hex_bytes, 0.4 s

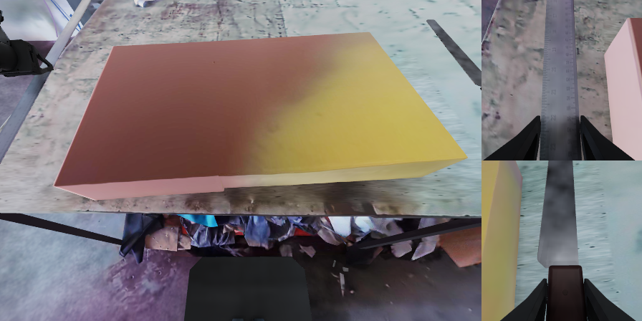R 610 318 377, 0 68 73, 100 0 -1, 35. L -542 321 483, -8 73 68, 99 0 12, 37. Base. Camera 503, -1 86 50, 100 1 0

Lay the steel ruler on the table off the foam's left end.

79581F8547E485E7C2D8D7FB7AA86081C8967D6C38800800800
